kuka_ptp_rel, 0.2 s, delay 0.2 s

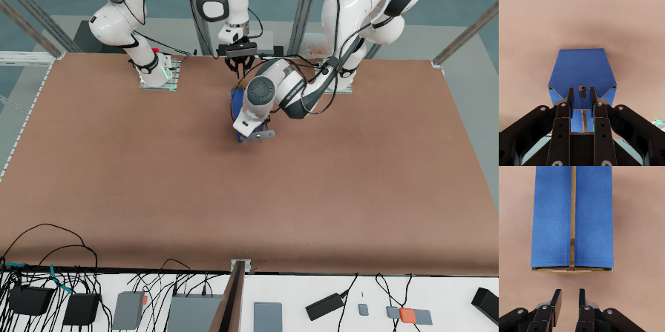R joints 56 0 22 -133 -19 137 82, 142 -18 203, 25 5 -97, 18 -98 0, 24. L joints -32 28 -15 -91 -8 109 -53, 410 36 203, -28 -5 -96, 17 -99 1, 24. Camera 839 28 932, -32 0 -95, -2 100 1

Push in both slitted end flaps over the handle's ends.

R: PTP_REL {A1 0.05, A2 0.01, A3 -0.03, A4 0.04, A5 0.02, A6 -0.03, A7 -0.02}
R: GRIP(23.8)
L: PTP_REL {A1 -0.17, A2 -0.04, A3 0.23, A4 0.03, A5 -0.07, A6 -0.11, A7 0.08}
L: GRIP(24.0)
